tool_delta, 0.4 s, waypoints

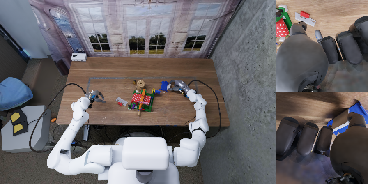R 310 1307 774, -51 85 11, -22 0 -97, 41, tips -69 -135 234, -66 -187 235, -26 -135 139, -12 -143 129, 5 -151 122. L -254 1154 557, 40 90 -17, -44 36 82, 25, tips -68 151 218, -67 184 218, -32 147 125, -13 153 117, 9 153 118. Camera 1335, 1 88 48, 100 -1 0

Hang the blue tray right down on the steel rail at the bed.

R499499499500499500459r500500500 L500500500500500500502t500501500i500499500m500500500
